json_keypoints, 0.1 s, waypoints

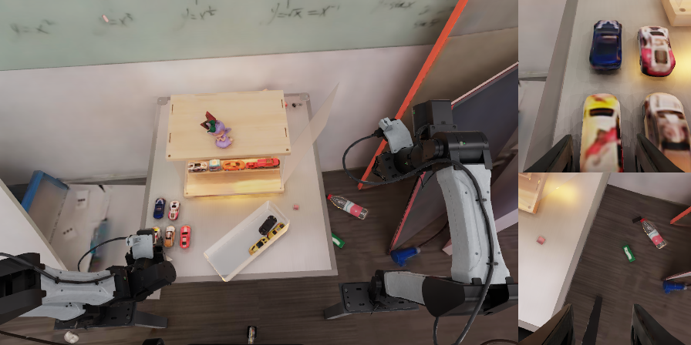R 264 -367 291, 37 16 -92, 35 -94 -2, 38. L 186 255 25, 85 2 -53, 1 -100 -1, 40. Camera -93 -42 956, 47 -3 -88, -5 -100 1
{"right": {"points": [220.1, -386.0, 401.1, 254.4, -339.7, 292.0, 274.4, -394.0, 290.6]}, "left": {"points": [84.2, 252.8, 88.1, 186.7, 224.6, 24.8, 186.0, 284.7, 25.4]}}

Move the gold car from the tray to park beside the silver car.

{"right": {"points": [218.6, -340.4, 378.6, 225.0, -286.3, 267.8, 262.6, -330.3, 263.7]}, "left": {"points": [84.0, 253.0, 98.2, 187.7, 220.2, 39.1, 187.0, 281.1, 35.5]}}
